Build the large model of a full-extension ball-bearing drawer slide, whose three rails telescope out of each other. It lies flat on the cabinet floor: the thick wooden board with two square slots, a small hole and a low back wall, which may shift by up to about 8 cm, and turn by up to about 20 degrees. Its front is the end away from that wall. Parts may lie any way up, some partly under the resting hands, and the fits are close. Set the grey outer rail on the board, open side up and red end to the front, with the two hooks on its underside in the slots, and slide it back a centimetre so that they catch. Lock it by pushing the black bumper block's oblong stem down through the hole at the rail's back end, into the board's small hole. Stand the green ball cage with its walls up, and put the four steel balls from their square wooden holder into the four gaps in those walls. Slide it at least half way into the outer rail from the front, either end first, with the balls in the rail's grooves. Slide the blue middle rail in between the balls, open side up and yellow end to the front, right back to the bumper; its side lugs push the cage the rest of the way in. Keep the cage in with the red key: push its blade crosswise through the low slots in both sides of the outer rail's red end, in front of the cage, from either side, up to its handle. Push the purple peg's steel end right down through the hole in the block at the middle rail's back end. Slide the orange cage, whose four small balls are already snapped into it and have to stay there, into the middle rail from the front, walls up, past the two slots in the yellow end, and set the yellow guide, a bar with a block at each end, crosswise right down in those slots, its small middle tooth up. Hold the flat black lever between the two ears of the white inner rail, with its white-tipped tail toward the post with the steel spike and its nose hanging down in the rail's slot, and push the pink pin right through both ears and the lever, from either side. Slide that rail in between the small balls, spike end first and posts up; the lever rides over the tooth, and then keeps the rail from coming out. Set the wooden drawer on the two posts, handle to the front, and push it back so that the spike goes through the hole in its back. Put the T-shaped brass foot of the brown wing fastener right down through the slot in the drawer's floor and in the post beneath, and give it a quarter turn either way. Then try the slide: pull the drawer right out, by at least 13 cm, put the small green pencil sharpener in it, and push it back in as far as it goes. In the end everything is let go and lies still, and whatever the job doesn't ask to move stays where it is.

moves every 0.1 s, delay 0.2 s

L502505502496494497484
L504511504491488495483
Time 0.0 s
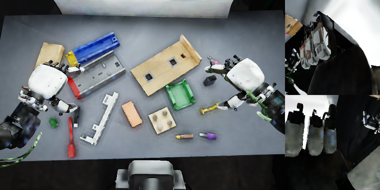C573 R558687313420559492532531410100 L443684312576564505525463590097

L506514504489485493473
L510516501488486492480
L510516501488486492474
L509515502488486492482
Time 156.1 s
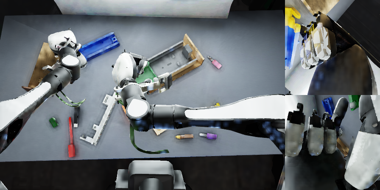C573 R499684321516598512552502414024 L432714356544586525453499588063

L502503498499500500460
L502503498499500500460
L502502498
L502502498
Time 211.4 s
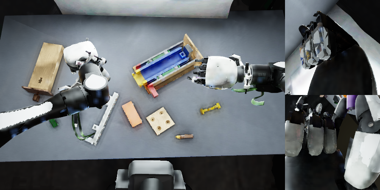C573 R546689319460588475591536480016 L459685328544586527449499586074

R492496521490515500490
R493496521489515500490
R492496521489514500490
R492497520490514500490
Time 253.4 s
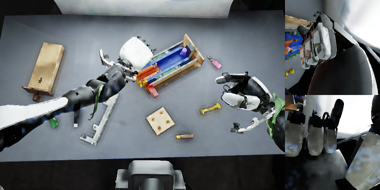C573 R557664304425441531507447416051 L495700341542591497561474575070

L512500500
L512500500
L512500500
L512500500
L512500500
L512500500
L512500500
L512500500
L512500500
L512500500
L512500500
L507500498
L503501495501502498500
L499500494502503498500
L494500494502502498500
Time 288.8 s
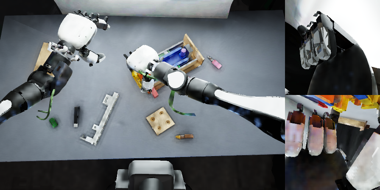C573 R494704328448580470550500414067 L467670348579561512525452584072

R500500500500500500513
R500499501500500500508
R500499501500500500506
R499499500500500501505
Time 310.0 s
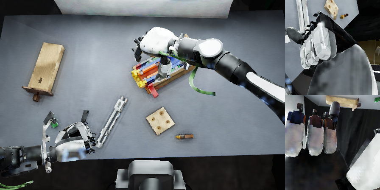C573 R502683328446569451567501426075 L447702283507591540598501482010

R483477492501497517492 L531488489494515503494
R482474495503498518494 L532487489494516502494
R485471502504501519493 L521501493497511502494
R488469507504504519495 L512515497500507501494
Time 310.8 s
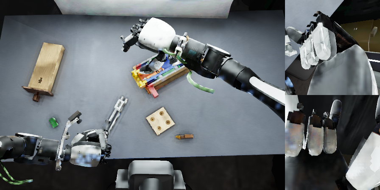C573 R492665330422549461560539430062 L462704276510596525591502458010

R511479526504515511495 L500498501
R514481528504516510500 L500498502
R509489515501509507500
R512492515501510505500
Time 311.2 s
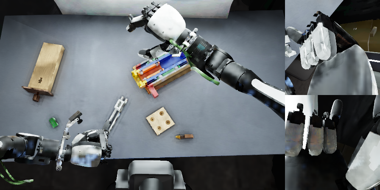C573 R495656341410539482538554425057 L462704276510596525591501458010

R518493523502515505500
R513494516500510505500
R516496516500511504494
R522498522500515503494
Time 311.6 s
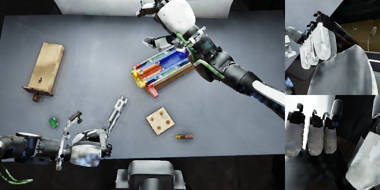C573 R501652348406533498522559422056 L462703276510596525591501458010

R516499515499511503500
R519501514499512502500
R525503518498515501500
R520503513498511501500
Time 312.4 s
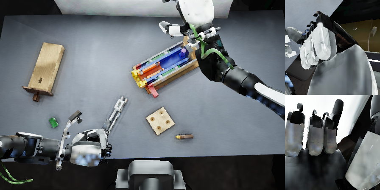C573 R517653361410531531492558419051 L462703276510596525591501458010

R527512509495514499494
R522510507495511500500
R523512505495511499500
R528516505494513497500
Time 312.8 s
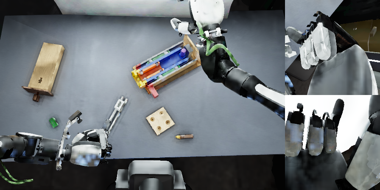C573 R526656365417534545479554419047 L462703276510596525591501458010

R523514503495510499500
R523516501494510499500
R527519500492512497500
R522517499493510498500
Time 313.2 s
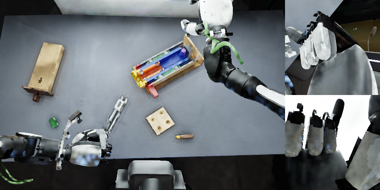C573 R536662367426540554468550419046 L462703276510596525591501458010

R521517496493510498495
R525522494491511496495
R521520495492509498500
R520519493492509498500
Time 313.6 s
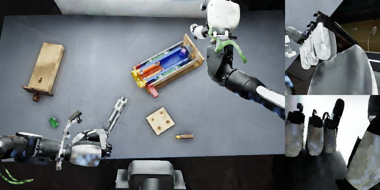C573 R546669366437550560458543420044 L462703276510596525591501458010

R523522490491510496500
R520521491492509497500
R518522488491508498500
R519524486489508497500
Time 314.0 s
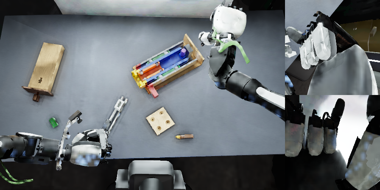C573 R555677363448560561450536421043 L462703276510596525591501458010

R517522487490507497500
R515522485490507497500
R517524482489507497500
R515523483489507498500
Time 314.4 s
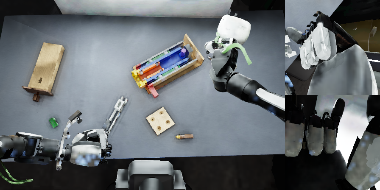C573 R562685358457570557444528422042 L462703276510596525591501458010

R513524482489506497500
R512524482490506497500
R510523482490505498500
R505517487493503499500
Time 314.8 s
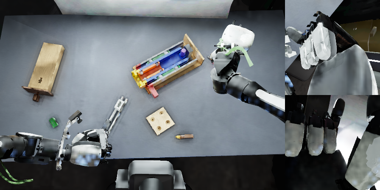C573 R569694351465580549438520424042 L462703276510596525591501458010

R502515493496502500500
R501515495497501500500
R501515495497501499500
R500513496
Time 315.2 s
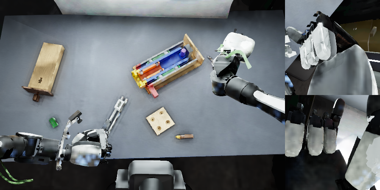C573 R571700346469584544435515426042 L462703276510596525591501458010

R498511497498500500500
R498510497
R499510497498501500500
R500510496
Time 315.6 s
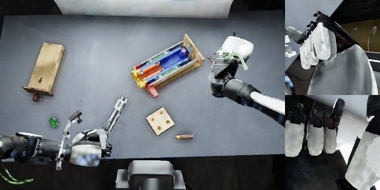C573 R572704345470586542434514426042 L462703276510596525591501458010

R499509497
R499506498
R499503499
R498502499
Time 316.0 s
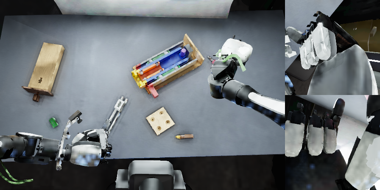C573 R573707344471586541434513426042 L462703276510596525591501458010

R498502499
R499502499
R499501500
hold
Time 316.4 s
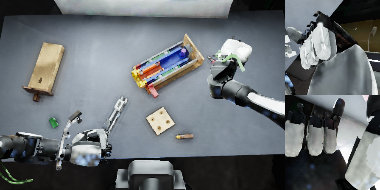C573 R572708344471586541434513426042 L462703276510596525591501458010

hold
R500505500499501500500
R500510499
R499510499
R498509499
R498508500
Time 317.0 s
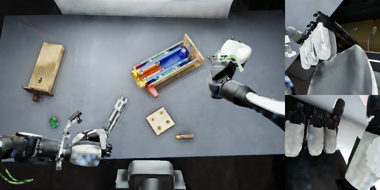C573 R573710344471587541433512427042 L462703276510596525591501458010

R500507500
R500507500
R500508501
R499508501
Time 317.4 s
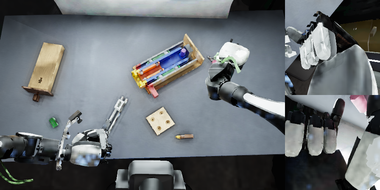C573 R572713344471587540433511427042 L462703276510596525591501458010

R499507499499499500460
R500500500500500500460
R500500500500500500476
R498499501500500501491
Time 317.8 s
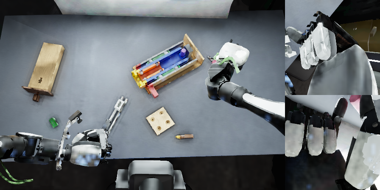C573 R573714344471587540433512427020 L462703276510596525591501458010

R499500501500500500491
R501499501500500500491
R501499501
hold
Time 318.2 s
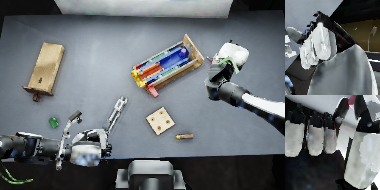C573 R572714344471587540433511427013 L462703276510596525591501458010

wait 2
R500497500
R500496500
R500495500
R501494500
R506484500
R512475499
R511464486498499502491
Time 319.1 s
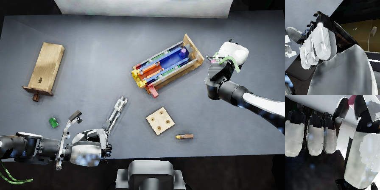C573 R571712344470587539433511426013 L462703276510596525591501458010

R508459473494499504491
R499466468493499505491
R493475469494499506491
R488482468493498505491
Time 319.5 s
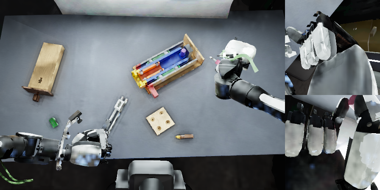C573 R572700337467588533435504424013 L462703276510596525591501458010

R492489479495498503491
R488492481496499504491
R484493476494499504491
R479492471493498504491
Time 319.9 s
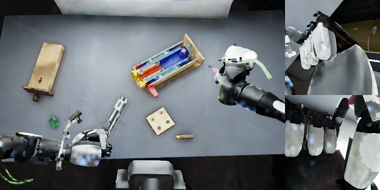C573 R567694327460589525437494422013 L462703276510596525591501458010

R484495481496498503491
R483496482496498503491
R480497477495498503491
R474497473494498505491
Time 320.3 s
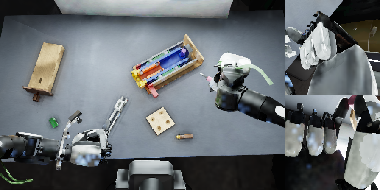C573 R560692318456588517440485422013 L462703276510596525591501458010

R481498481495498503491
R481499483496498502491
R476499479495498503491
R469500474493497504491
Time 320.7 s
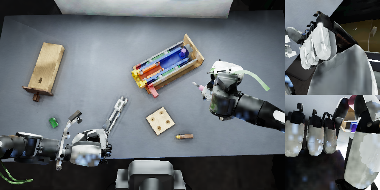C573 R553691310452587510442477422013 L462703276510596525591501458010

R476500482496497503491
R477500482496497503491
R475500478495497503491
R471500474494497504491
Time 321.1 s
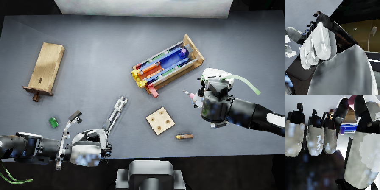C573 R544691303448585503445469423013 L462703276510596525591501458010

R477501482496497503491
R477501482496497503491
R474501479495498503491
R469501474493497503491
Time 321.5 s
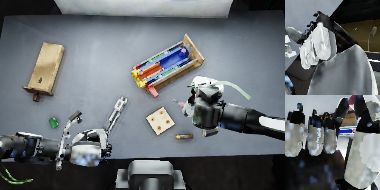C573 R536691296444583497448462423013 L462703276510596525591501458010

R476501481495496503491
R475502483496497503491
R472504481496498503491
R467505477495497503491
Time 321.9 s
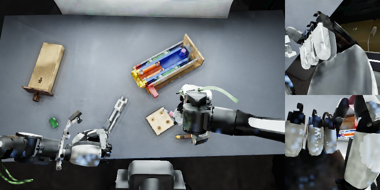C573 R527692289441580490451455425013 L462703276510596525591501458010

R476504483496496502491
R476505483496496502491
R472507482496498502491
R467509479495497502491
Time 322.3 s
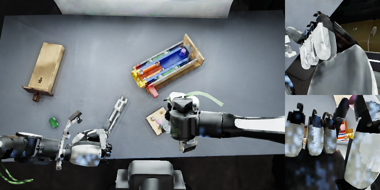C573 R517693282438577484455449427013 L462703276510596525591501458010

R475506483496497502491
R474508486497497502491
R471511485496498502491
R466513483496497502491
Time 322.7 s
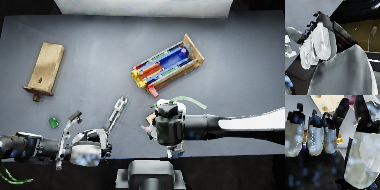C573 R507695277436574480458444428013 L462703276510596525591501458010

R475508485497497502491
R474510488497497502491
R472514490497498501491
R473515492
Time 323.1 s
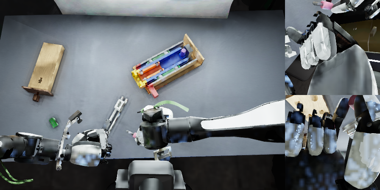C573 R497699273435572475461440430013 L462703276510596525591501458010

R474512490498498501491
R480511493
R485511497
R488510499
